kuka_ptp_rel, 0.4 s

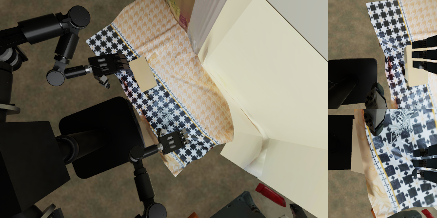R joints -27 75 -18 -75 4 83 106, 493 -149 46, -41 6 -91, -67 66 34, 114, tips -112 -41 144, -160 -170 123, -135 -193 125, -109 -214 123. L joints -158 -61 30 135 2 -126 64, 323 285 162, -37 -9 -92, 71 62 -34, 114, tips -113 42 144, -161 173 125, -135 195 125, -108 213 118. Camera 519 -35 1200, 2 4 -100, 93 -37 0

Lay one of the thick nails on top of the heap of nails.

R: PTP_REL {A1 1.72, A2 -5.30, A3 -3.70, A4 -6.72, A5 -2.07, A6 -3.36, A7 1.12}
